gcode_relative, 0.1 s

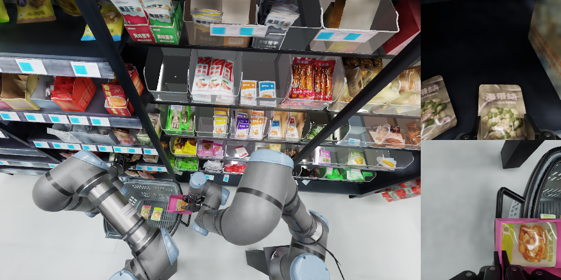R 322 98 549, -15 15 -98, 14 98 13, 5. L 666 520 475, 66 -22 -72, -32 -95 0, 50. Camera 114 27 1622, 51 -5 -86, -7 -100 1

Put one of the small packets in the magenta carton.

T1 G91 G1 X0.0 Y0.0 Z0.0 A0.0 B0.0 C0.0 S0.0
T2 G91 G1 X-1.2 Y0.9 Z3.6 A0.0 B0.0 C0.0 S29.6
